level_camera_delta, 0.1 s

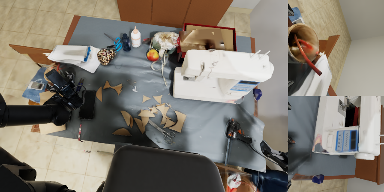R 509 585 -3, -8 57 82, 100 2 9, 107. L -461 705 303, -68 36 64, 71 12 69, 99. Camera 796, 0 96 28, 100 0 0

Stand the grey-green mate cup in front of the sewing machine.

R500500500500500500500 L498506498502494494507
